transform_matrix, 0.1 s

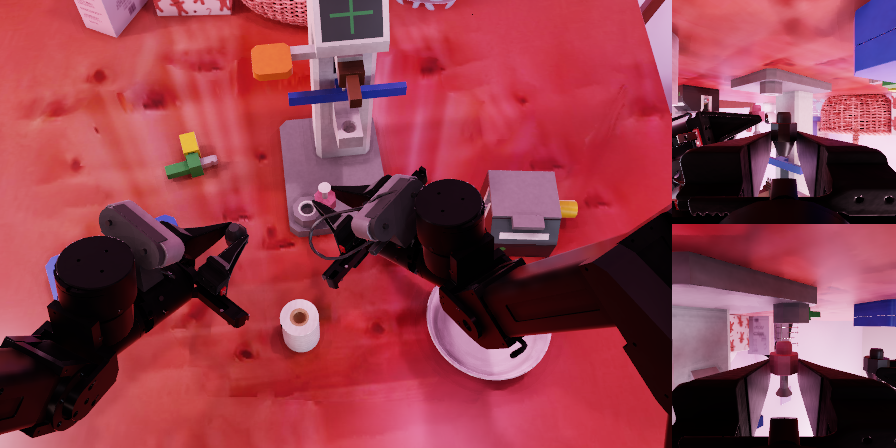R 385 16 72, 59 76 -28, -79 62 0, 24. L 327 119 87, 74 -57 -34, 61 79 0, 24. Camera 0 0 711, 48 1 -88, 2 -100 0
right matrix: -0.171 -0.788 0.591 0.385 -0.217 0.615 0.758 0.016 -0.961 0.002 -0.277 0.072; gripper: 0.024
left matrix: -0.274 0.608 0.745 0.327 0.205 0.794 -0.573 0.119 -0.940 -0.004 -0.342 0.087; gripper: 0.024

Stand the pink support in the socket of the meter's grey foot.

right matrix: -0.176 -0.795 0.580 0.388 -0.225 0.606 0.763 0.025 -0.958 0.004 -0.285 0.067; gripper: 0.000
left gripper: 0.000
